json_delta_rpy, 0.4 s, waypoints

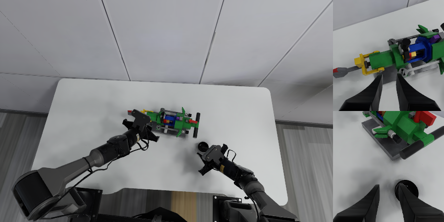R 224 -192 87, 51 54 -67, 73 -68 0, 29. L 322 54 150, 60 -30 -74, -43 -90 1, 23. Camera 58 -45 958, 38 3 -92, 5 -100 -1

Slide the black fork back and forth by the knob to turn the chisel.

{"right": {"position": {"x": 0.2, "y": -0.3, "z": 0.0}, "rotation": {"roll": -0.1, "pitch": 0.0, "yaw": -0.1}, "grip": 0.30}, "left": {"position": {"x": -58.7, "y": 45.7, "z": -50.7}, "rotation": {"roll": -3.6, "pitch": -8.2, "yaw": -20.0}, "grip": 0.22}}
